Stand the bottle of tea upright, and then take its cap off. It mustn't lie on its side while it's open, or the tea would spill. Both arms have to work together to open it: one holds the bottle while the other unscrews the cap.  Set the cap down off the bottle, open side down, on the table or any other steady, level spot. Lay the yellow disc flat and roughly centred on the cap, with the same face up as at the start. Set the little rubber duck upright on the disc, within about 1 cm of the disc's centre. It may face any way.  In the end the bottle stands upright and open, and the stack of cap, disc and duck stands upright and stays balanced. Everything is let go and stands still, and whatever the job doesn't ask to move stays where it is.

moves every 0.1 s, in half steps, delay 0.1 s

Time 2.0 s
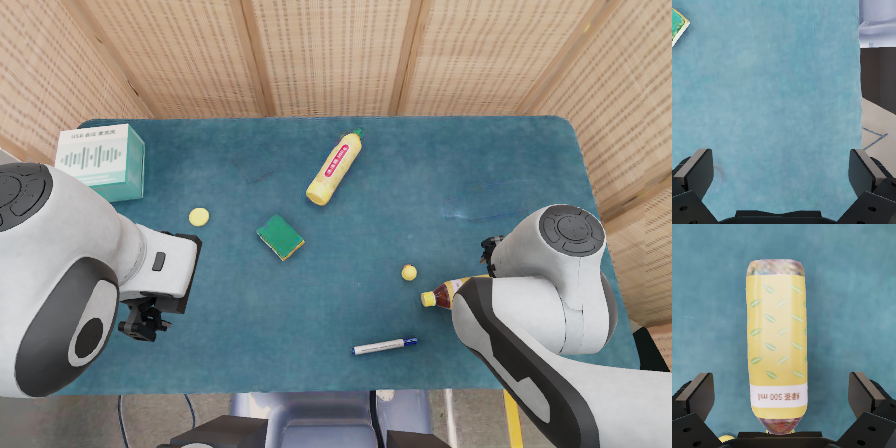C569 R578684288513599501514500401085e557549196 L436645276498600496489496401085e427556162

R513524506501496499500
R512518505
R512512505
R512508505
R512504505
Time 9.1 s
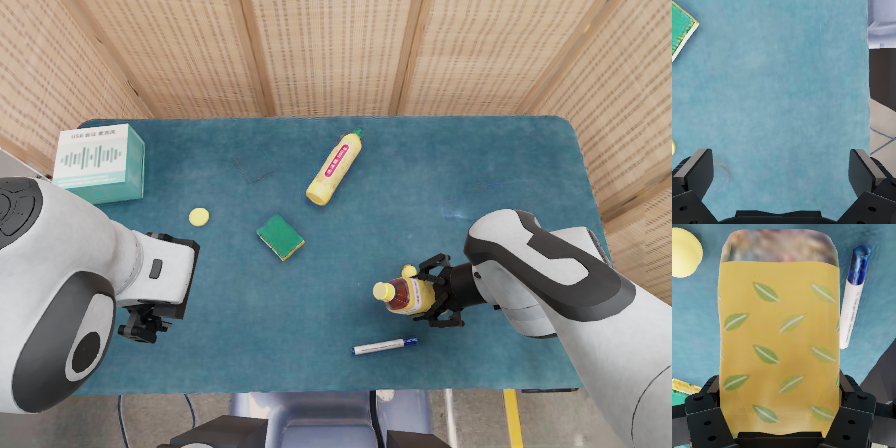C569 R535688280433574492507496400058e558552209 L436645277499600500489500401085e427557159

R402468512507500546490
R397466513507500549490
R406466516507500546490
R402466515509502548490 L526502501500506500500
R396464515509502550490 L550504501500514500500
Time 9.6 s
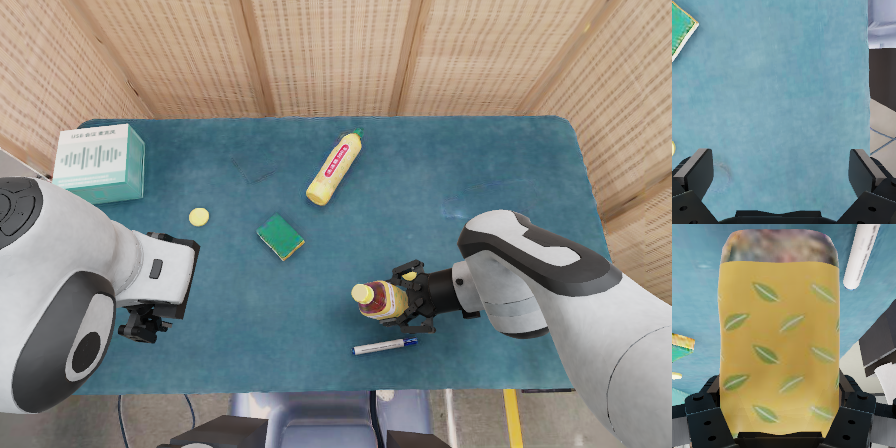C569 R518686278417555492506495400058e559554215 L438645276500600500488500401085e426557160

R405464517509502548490 L557506502499516501500
R408466517510502546490 L574508504500520503500
R409470518510504546490 L583510506500524503500
R406470521510504549490 L591512509501526501500
R428470524511504539490 L567510509501518501500
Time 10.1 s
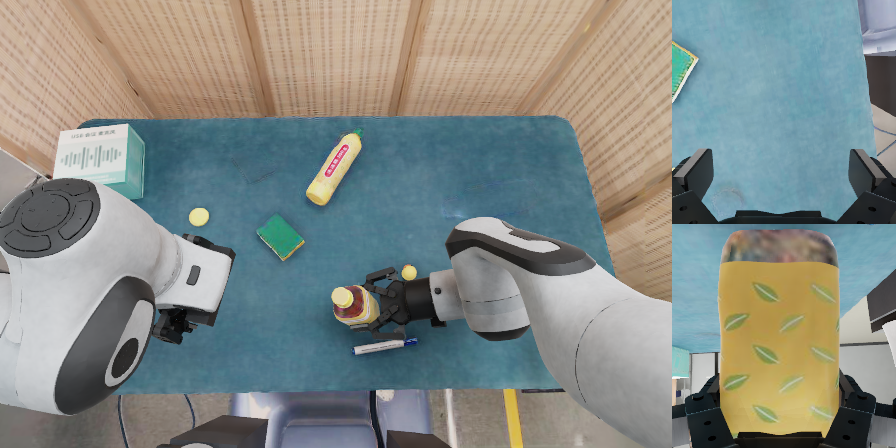C569 R504686275408538492506495400058e560558222 L450646276500600500476500403085e425556162

R434482527511504539490 L569512510500520500500
R437490529511506539490 L573512511500520500500
R432498531511506545490 L587512510500524500500
R444494533511506536490 L567510509501520501500
R458502535512506529490 L571512510501520501500
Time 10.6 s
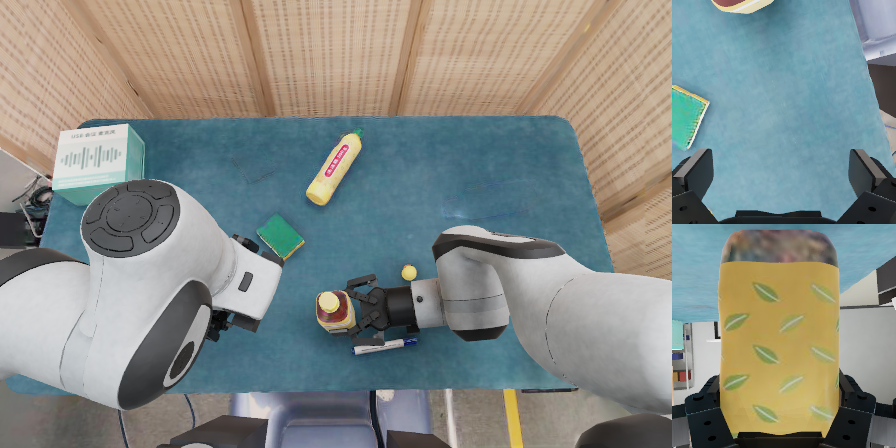C569 R495690274403523493506494400058e563564233 L466648277500600500462500407085e425554168

R471508539511506523490 L574512510501522501500
R477510538513506519490 L588514509500526500500
R480498538514506518490 L568512507500520500500
R484488536512506516490 L571512510500520500500
R487478536514506515490 L567512511500518500500
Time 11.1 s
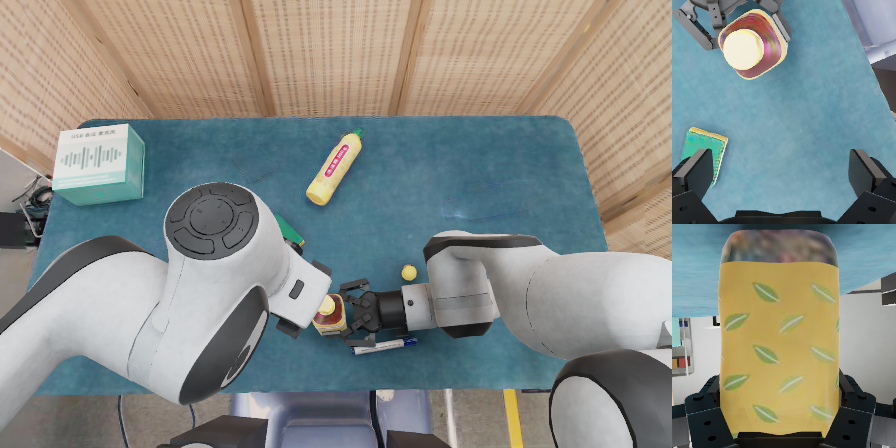C569 R493696274402519492507494400058e565570240 L479649277500600500450500413085e426551175

R487472536512506513490 L567510511500520500500
R488470535513506512490 L564510509500518500500
R488470535513506512490 L550508510500514500500
R489472528511506512490 L542508507500512500500
R490478518508504509490 L533508508500510500500
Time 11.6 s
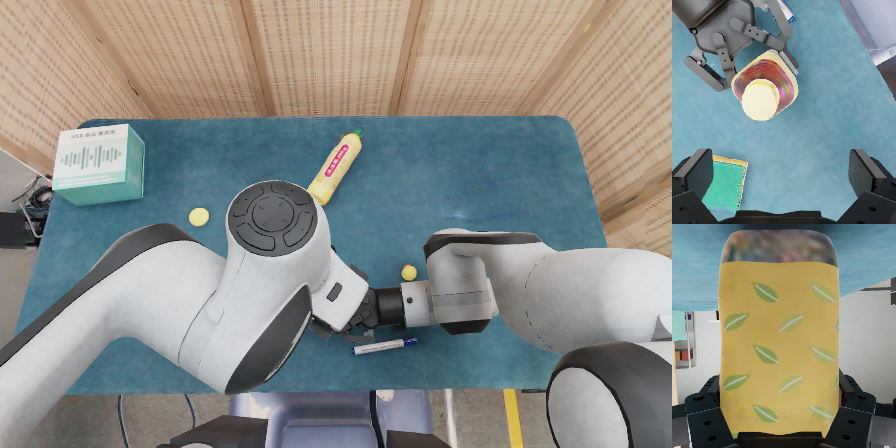C569 R492694278401516495504499400058e565571241 L489650277500600499442499419085e428550181

R493488507503502505490 L530506508501508499500
R497494500 L527506505501508499500
L526506504501508499500
L526506504503506500500
L526504504503506500500
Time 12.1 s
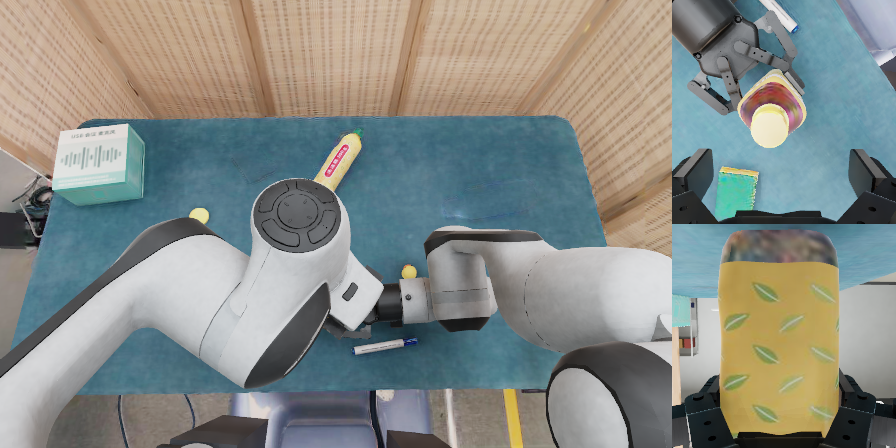C569 R491692278401514496504500400058e565571241 L492651278500600499439499421085e430549183

L522504506
L514504505
L509504505
L504504504
L504502504
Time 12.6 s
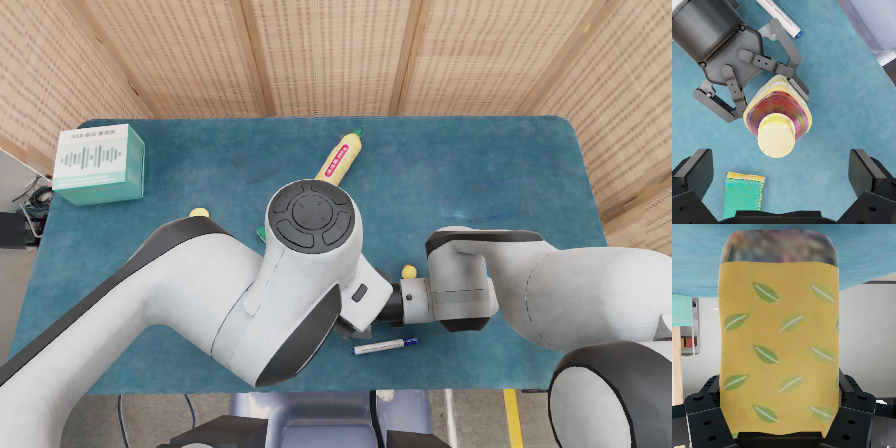C569 R492692279401514496504500400058e565571241 L495651278500600499438500422085e430549185

L504502504
L503502503
hold
hold
L497502503
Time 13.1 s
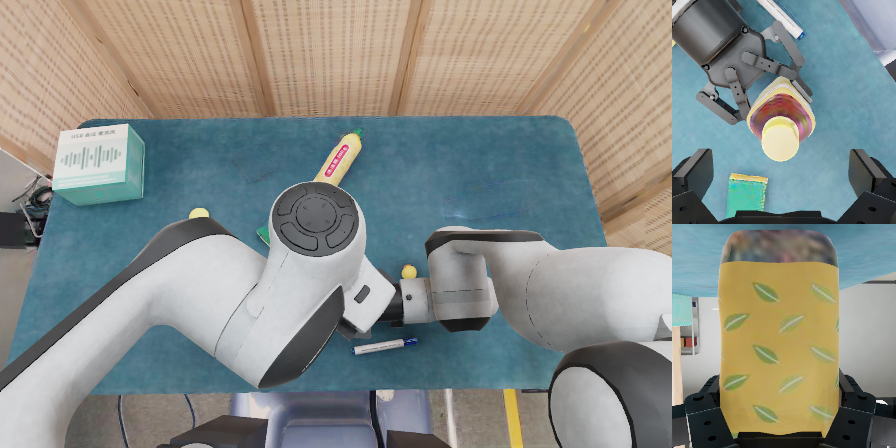C569 R492692279401514496504500400058e565571241 L496651278500600500437500422085e431549185

L496500502
L496500502
L496500502
hold
hold
R500506500 L497522500
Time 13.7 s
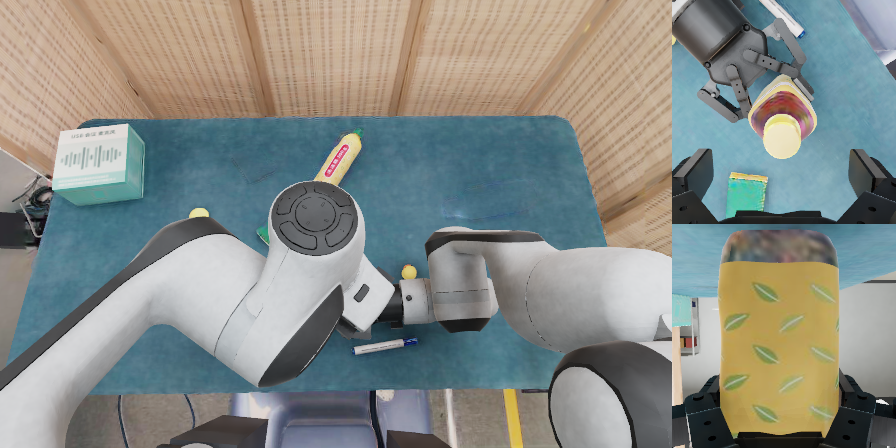C569 R492692278401514496504500400058e565571241 L495651278500600500437500422085e431549186

R500514500 L499546501
R500518500 L497568500
R500522500 L494576498
R501522501 L496566496
R502522504 L496554496
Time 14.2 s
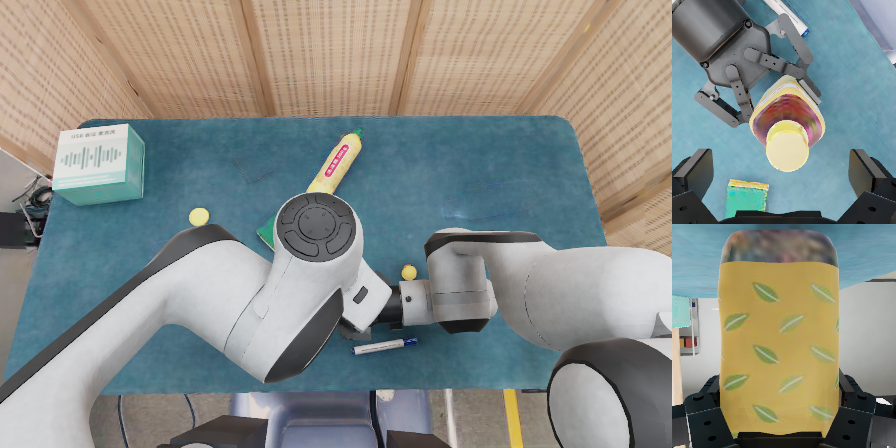C569 R491694277401513496504499400058e566572241 L496661279501600500437500422085e433549189

R502522507 L494542498
R503520508 L494536498
R504518511 L494532498
R504516511 L494524498
R505516512 L493516496
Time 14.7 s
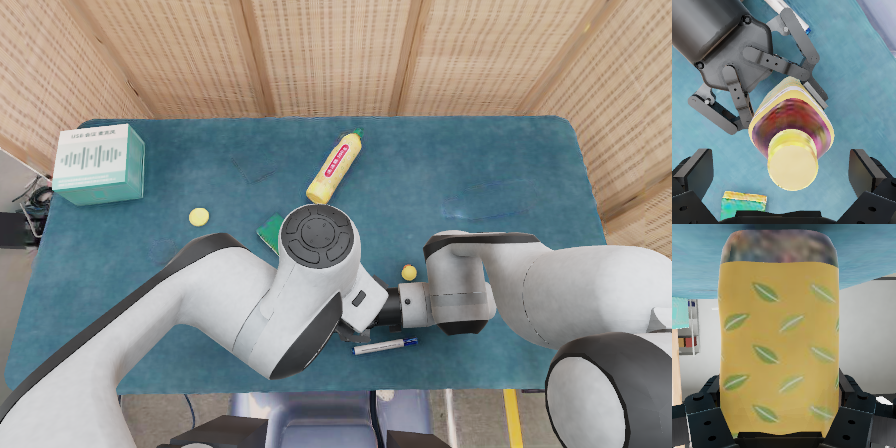C569 R491694277401513496504498400058e566573242 L496667279501600500437500422085e434549193

R504516511 L493510496
R504514511 L493506496
R502514510 L493506496
R502510507 L493506496501500501475
R500506503 L494504498500500503475
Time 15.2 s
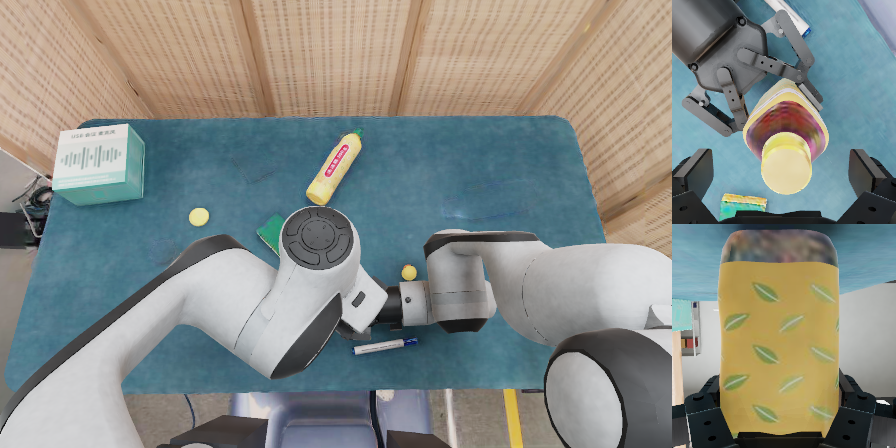C569 R492696278401514497503500400058e566574243 L496668279501600500437500422081e435549193

L494502498500500503480
R498500496 L497500500501500501489
R498500496
R498500496
R498500496
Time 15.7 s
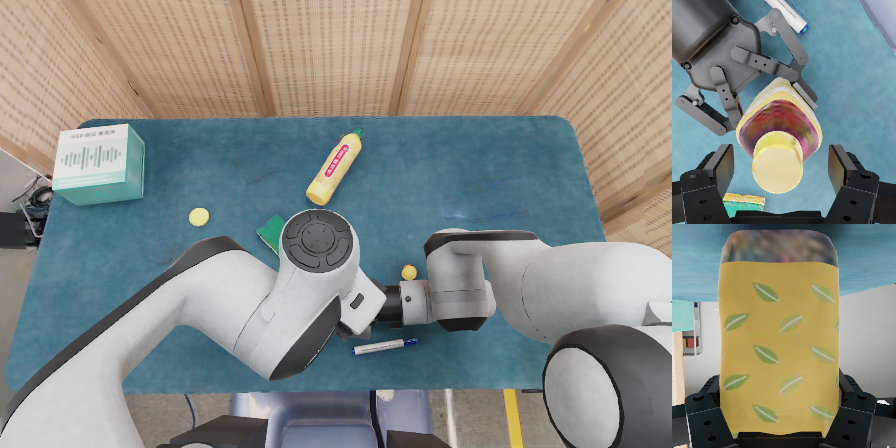C569 R492696279401514497503500400058e566574244 L495668279500600500437500422060e435549193

R498500496
hold
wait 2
L499498499500500500460
L499498499500500500460
L499498499500500500460
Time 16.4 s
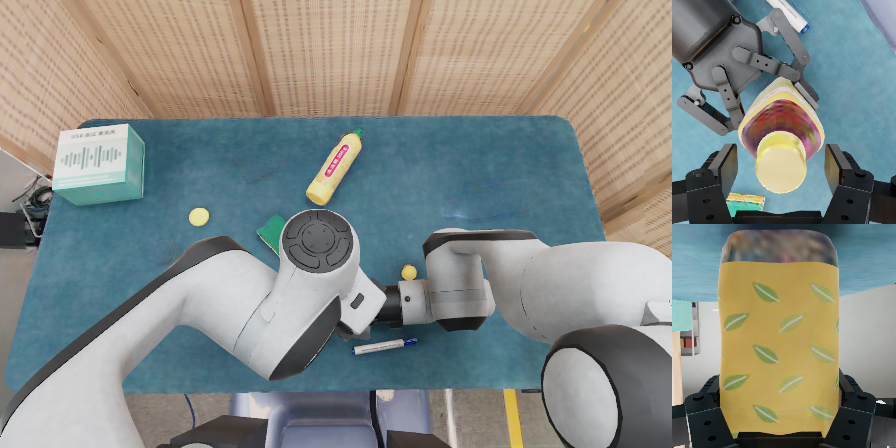C569 R492696279401514496504500400058e566574244 L495668279500600500437500422041e435549193

L499498499500500500460
L499498499500500500464
L500500497500500500469
L500500497500500500469
L500500497500500500469
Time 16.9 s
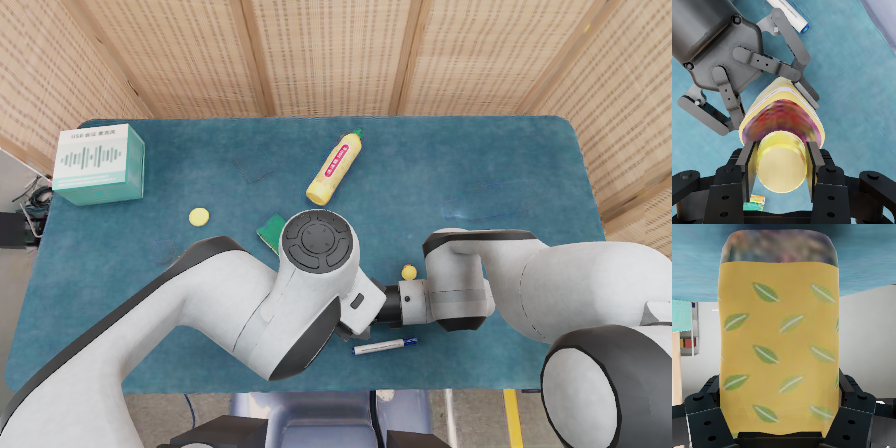C569 R491696278401514496504500400058e566574244 L495668279500600500439500421031e435549193

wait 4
L501500499500454500490
L501500499500408500490
L500500500500372500490
L500500500499354499490
L500500500499346499490
L500500500497342497490
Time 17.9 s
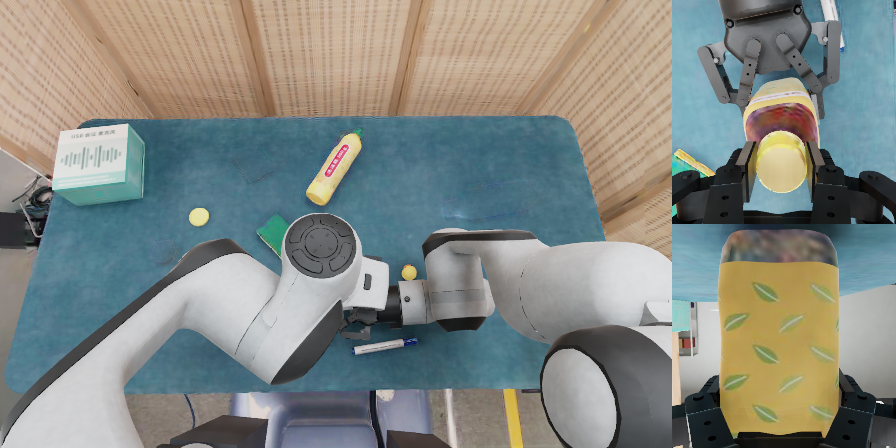C569 R492696278401514496504500400058e566574244 L495668279499600501506501400031e436549191

L500500500497342497490
L500500500497340497490
L500500500497340497490
L499502501497340497490
L499502501497386497490
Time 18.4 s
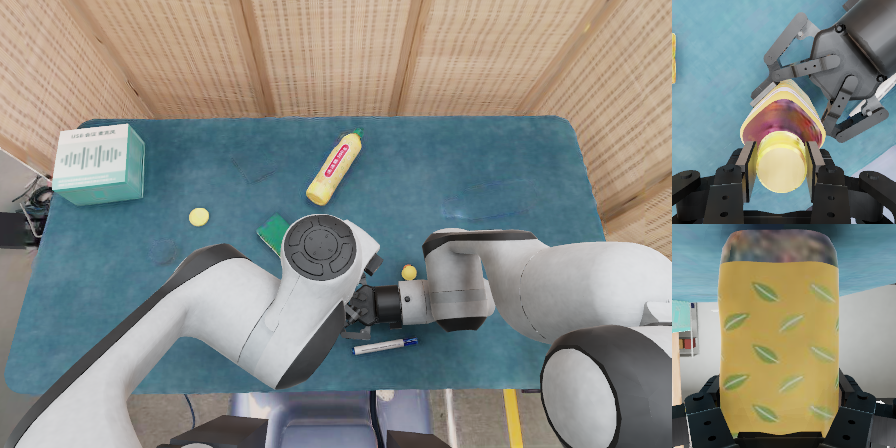C569 R492696278401514496504500400058e566574243 L495666279499600503591502459031e438549189

L499500501494434498490
L497496500494468498490
L497490500494484498490
L497486500493492499490
L499486501493494499490
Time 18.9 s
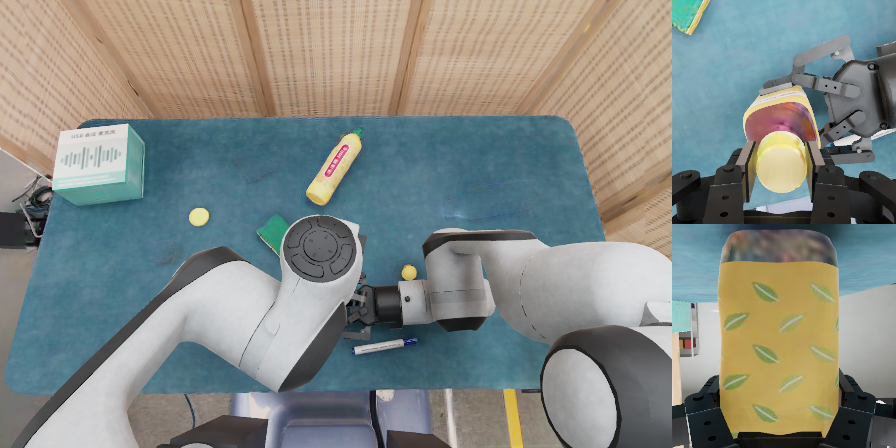C569 R492696278401514496504500400058e566574243 L495666278500600503597501477031e439549187

L499488501493496499490
L499490501493496499490
L499492501493496499490
L499492501493498499490
L499492501493498499490
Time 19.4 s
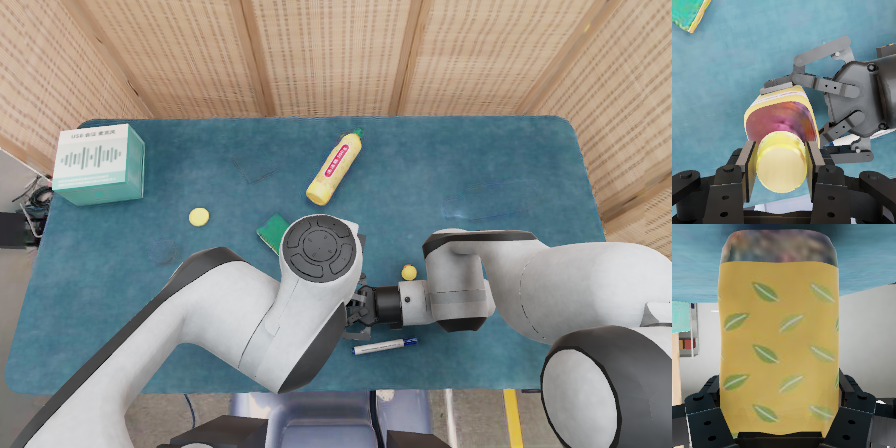C569 R492696278401514496504499400058e566574243 L495665278500600502598501479031e439550186

L497494503
L497498503
L499500504
L499502504
L499504504
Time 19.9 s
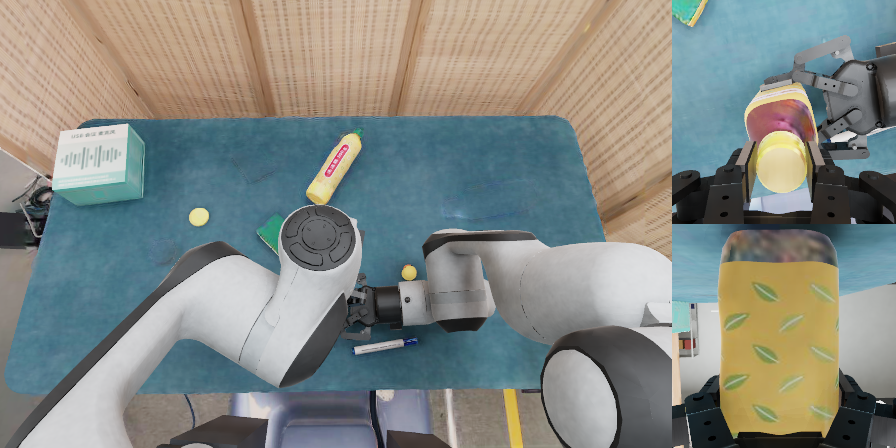C569 R492696278401514496504499400058e566574243 L495664278500600500598500480031e439550187

L499504504
L499504504
L488476508
L478448513
L478448513
